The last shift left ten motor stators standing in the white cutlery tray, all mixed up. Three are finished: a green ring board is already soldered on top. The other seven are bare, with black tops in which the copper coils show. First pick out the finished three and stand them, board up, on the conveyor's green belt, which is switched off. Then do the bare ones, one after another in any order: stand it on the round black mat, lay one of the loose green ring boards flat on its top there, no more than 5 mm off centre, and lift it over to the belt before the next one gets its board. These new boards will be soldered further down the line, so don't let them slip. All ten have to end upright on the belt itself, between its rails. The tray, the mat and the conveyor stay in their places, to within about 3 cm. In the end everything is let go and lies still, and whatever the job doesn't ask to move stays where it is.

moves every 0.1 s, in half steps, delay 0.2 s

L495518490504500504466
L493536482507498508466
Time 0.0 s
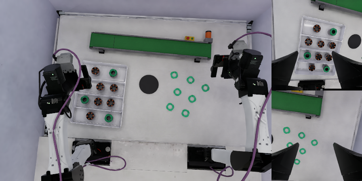C581 R599716317500578563600498501094 L437711304508577563599485506093

L488548475513498511474
L485536479521500513500
L481526489527500516500
L480524493529500516500
L476530496529500518500
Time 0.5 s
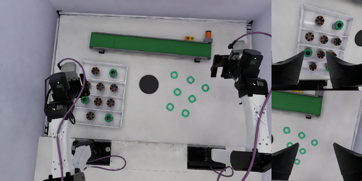C581 R599716317500578563600498501094 L437723295505578562599488507059

L476534496527500518500
L474536496527500518500
L474534500527500516500
L476516508525500512500
L479510513525500512500
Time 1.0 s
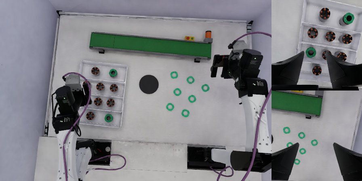C581 R599716317500578563600498501094 L435736289500573568600496505059

L483504517523500511500
L485512511521500511500
L485508509517500509500
L485502513517498509500
L485498517516498507500
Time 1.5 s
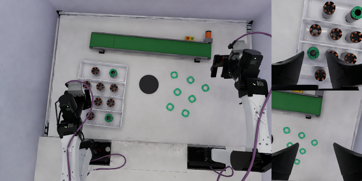C581 R599716317500578563600498501094 L434742287497569572600499505059

L487498517514498505500
L489500515512500505500
L489498515512500505500
L489500515512500505500
L491496513510500505500
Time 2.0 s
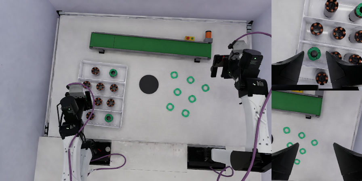C581 R599716317500578563600498501094 L433746287496567574600500505059

L491490515510500503500
L491486515510500503500
L491486515510498503500
L493488512508500503500
L493488510508500503500
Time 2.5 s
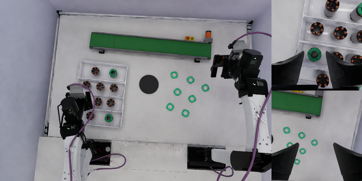C581 R599716317500578563600498501094 L432747287495566575600501505059

L493490510506500502500
L494492506
L498496504
hold
hold
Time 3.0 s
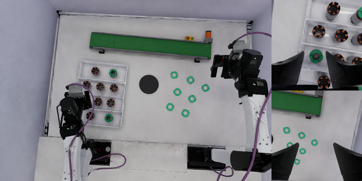C581 R599716317500578563600498501094 L431746289494564577600502506059

hold
hold
hold
hold
hold
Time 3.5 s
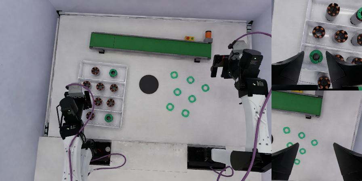C581 R599716317500578563600498501094 L431745289494563577600502505059

hold
L502518494490500499500
L503536490480498497500
L505552486474498496500
L505556484470498496500
L501544484476498498500
L499532488482498499500
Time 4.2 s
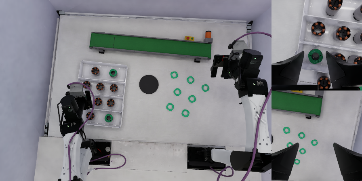C581 R599716317500578563600498501094 L432751288496570571600501505059

L500514494490498499500
L500506496494498500500
hold
hold
hold
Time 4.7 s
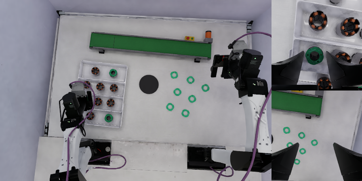C581 R599716317500578563600498501094 L432757285497576565600499505059

L498496500
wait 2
L500496502498498500460
L500494504500500500460
L500492506502500500460
L498492506502500500460
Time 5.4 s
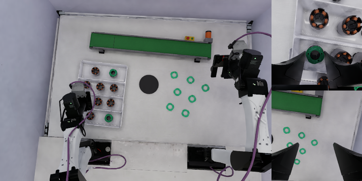C581 R599716317500578563600498501094 L432757285497578563600500505043

L498472506502500500460
L498454506502500500460
L498432506
L498418504
L500420498
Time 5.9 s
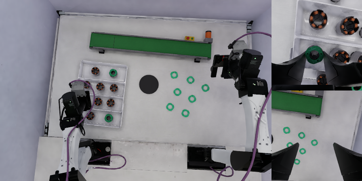C581 R599716317500578563600498501094 L432754285497578562600500505043

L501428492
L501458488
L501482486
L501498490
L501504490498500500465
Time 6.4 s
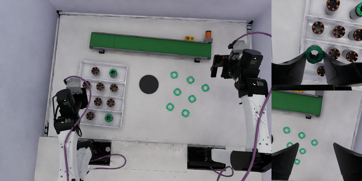C581 R599716317500578563600498501094 L432739287496576564600500505036

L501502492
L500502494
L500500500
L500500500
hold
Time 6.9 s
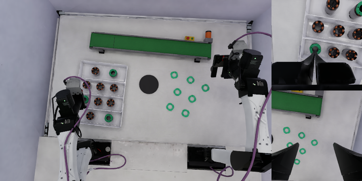C581 R599716317500578563600498501094 L432739286496577564600500506000

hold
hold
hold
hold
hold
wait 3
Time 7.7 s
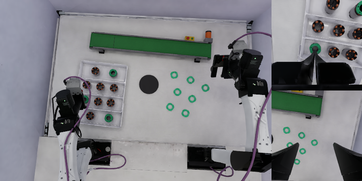C581 R599716317500578563600498501094 L432740286496577564600500506000

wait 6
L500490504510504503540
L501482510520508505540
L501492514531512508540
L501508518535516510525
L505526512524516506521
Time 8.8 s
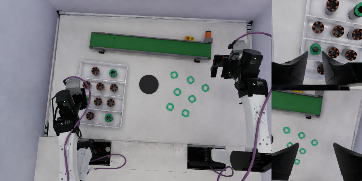C581 R599716317500578563600498501094 L432736287496572569600502504041

L503530510516512505512
L499522512512508503500
L499524508510506503500
L500528504506504502500
L500532502506504502500
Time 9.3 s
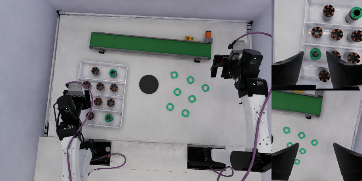C581 R599716317500578563600498501094 L432740289498565576600504499062

L500532500
L500528498
L500522498
L500518498
L500518496
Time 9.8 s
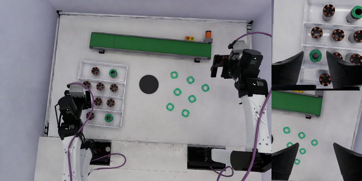C581 R599716317500578563600498501094 L432742289498564577600505498062

L500520494
L502522494
L502518494
L502510498
hold
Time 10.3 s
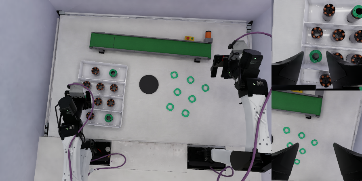C581 R599716317500578563600498501094 L432744289499564577600505498062

hold
hold
hold
hold
hold
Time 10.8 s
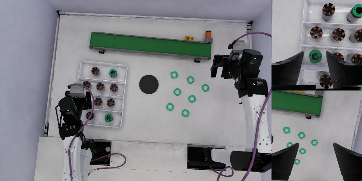C581 R599716317500578563600498501094 L432744289499563578600505497062

L498522494488500497500
L497536490482498495500
L497538490480500495500
L501534490482500495500
L503526490484500497500
L503520492488500497500
L503520492488500497500
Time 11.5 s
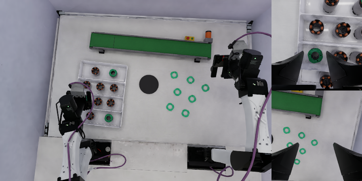C581 R599716317500578563600498501094 L432751288500570571600503497062

L504516494490500497500
L502514494490500497500
L502514494490500497500
L502514494490500497500
L504510496492500499500
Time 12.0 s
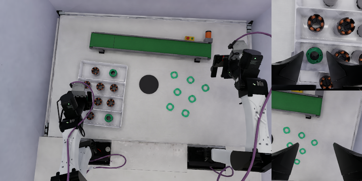C581 R599716317500578563600498501094 L432755286501575566600501497062

L502504498
hold
L502496500
L502496500
L502496500
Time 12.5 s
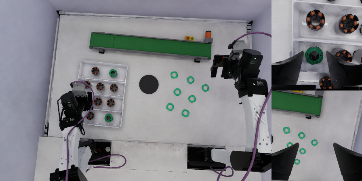C581 R599716317500578563600498501094 L432757285502577564600500497062

L502496500
L502496500
L500496500
L498494502
L498492504
L498492506
L498494506
L498496504
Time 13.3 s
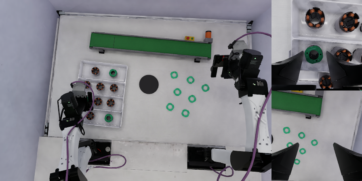C581 R599716317500578563600498501094 L432757285502578563600500497062

hold
hold
hold
hold
L500500500500500500494
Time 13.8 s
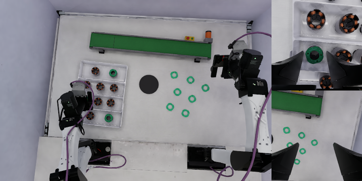C581 R599716317500578563600498501094 L432757285501578563600500498062

L500500502500500500494
L500500502500500500460
L500500502500500500460
L500500500500502500460
L500500500500502500460
L500480500500502500460
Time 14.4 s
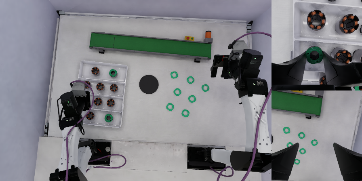C581 R599716317500578563600498501094 L432757285501578563600500498042

L500460500500500498460
L500436500
L500416500
L502414498
L503422492
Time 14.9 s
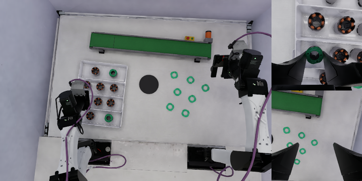C581 R599716317500578563600498501094 L432752286501578562600500498042

L505454488
L507480486
L505496486
L505498490
L502494496
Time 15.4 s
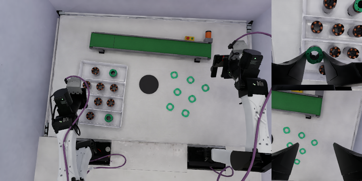C581 R599716317500578563600498501094 L432740286501578563600500498042

L502492500
L502492502
L502494502
L502496502
hold
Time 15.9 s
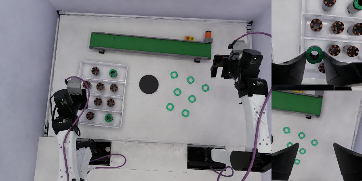C581 R599716317500578563600498501094 L432740285501578563600500498042

hold
hold
hold
hold
L504498524
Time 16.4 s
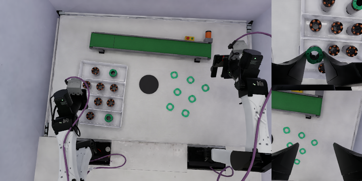C581 R599716317500578563600498501094 L432740285503578563600499497042

L509496548502502502490
L513496575
L514496593
L511494604508498503490
L509490606510496503490
L509490606512496503490
L509490608510496503490
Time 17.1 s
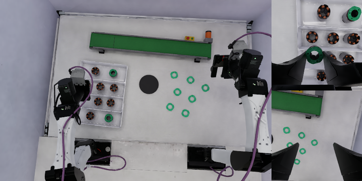C581 R599716317500578563600498501094 L436741297505579561600498493042

L511492608510496503490
L511492606510496503490
L513494603510496503490
L513494601508496503490
L513494603508496503490
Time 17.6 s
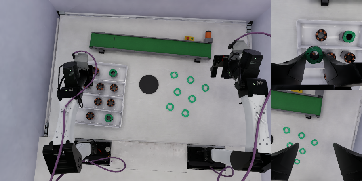C581 R599716317500578563600498501094 L438740316506578563600499492042

L513496601508496501490
L514498599506498502490
L514498597506498502490
L516498597506498504490
L518502591
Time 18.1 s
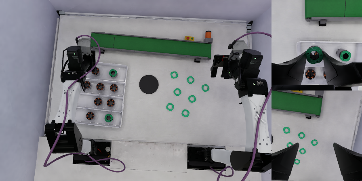C581 R599716317500578563600498501094 L442739336507575565600499490042

L516506587
L514510585498496502490
L509514584
L507516578
L505518550496496502490
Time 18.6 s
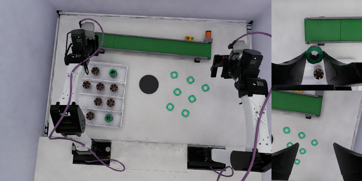C581 R599716317500578563600498501094 L444738354508573568599500489042

L505520542494496502490
L504522534492496503490
L503518544494496502490
L504520532494496502490
L503532514490496503490
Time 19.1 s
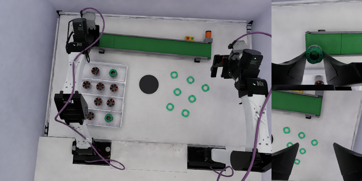C581 R599716317500578563600498501094 L445739367508573568599500489042

L502536504490496503490
L502536502490496503490
L502536504492496503490
L502530504494496502490
L502528504494496502490
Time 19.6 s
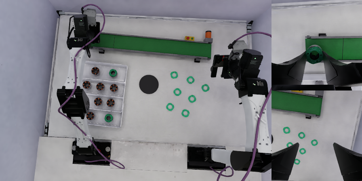C581 R599716317500578563600498501094 L445743369508575565599499489042

L502528502494496502490
L502528502496496502490
L504526500
L504520500
L504520500
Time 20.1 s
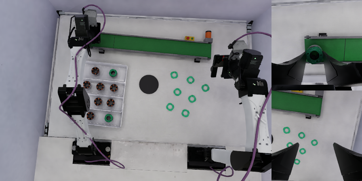C581 R599716317500578563600498501094 L445745370508576564599499489042

L502520500
L502520500
L502520500
L502520500
L502518500
L500514500
L498508500
L498504498
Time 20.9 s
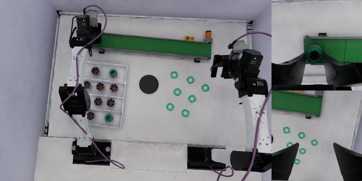C581 R599716317500578563600498501094 L446747370506577563600500490042

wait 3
L500508498498502500490
L500516498496502500490
L498514498496500500515
L498510498496500500515
L498504498498500500514
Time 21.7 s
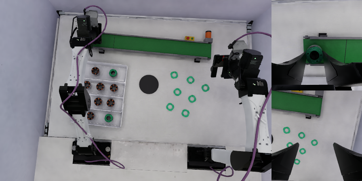C581 R599716317500578563600498501094 L446747370506577563600500491042

L498500496
L497478488498500500500
L497458478500500500500
L496432468
L493408460
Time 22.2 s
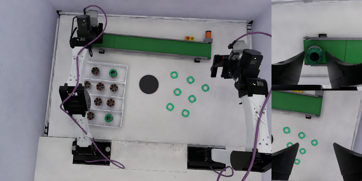C581 R599716317500578563600498501094 L446747370506577564600500491056

L497394454504502502500
L498396446
L505422426504504502500
L510452409500506500500
L516472401498508500510
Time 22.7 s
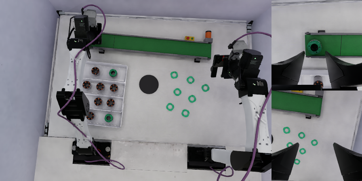C581 R599716317500578563600498501094 L446738365506576565600500491056

L520468410502510500510
L523462418506512502508
L525460420508514499500
L525460420508514499500
L525464418508514499500
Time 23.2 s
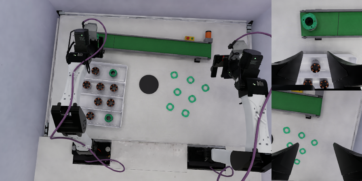C581 R599716317500578563600498501094 L448737345507579561599500489066

L525468418506514500500
L525474416506514500500
L525476416506514500500
L524478414504514500500
L524478412504516500500
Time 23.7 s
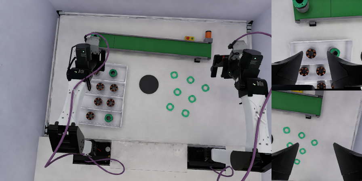C581 R599716317500578563600498501094 L451735328510578562599500484066

L524480414502516500500
L524484410502514500500
L524486410500514500500
L522492404498514500500
L520494405496512500500
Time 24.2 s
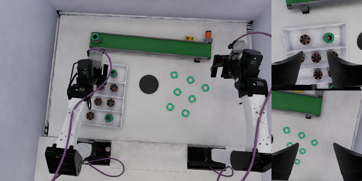C581 R599716317500578563600498501094 L455733312514576564598500479066

L517500399494512500500
L519504395492512503500
L517506393490510503500
L515508393488508503500
L511508393488506503500
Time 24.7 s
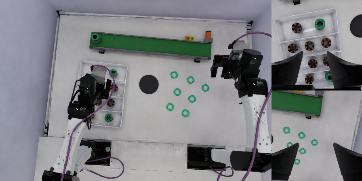C581 R599716317500578563600498501094 L459731298519574565596501472066

L509512391486506503500
L507518391486504503500
L507520389484504503500
L505534391484502505500
L501540398484502505500
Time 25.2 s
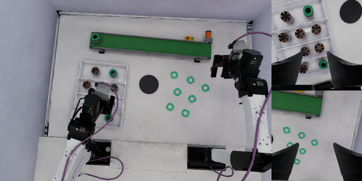C581 R599716317500578563600498501094 L464730281524572565594500465066

L495540422484498507500
L488546441484496507500
L487546455486494507500
L487554457487496509500
L490542463490496507500
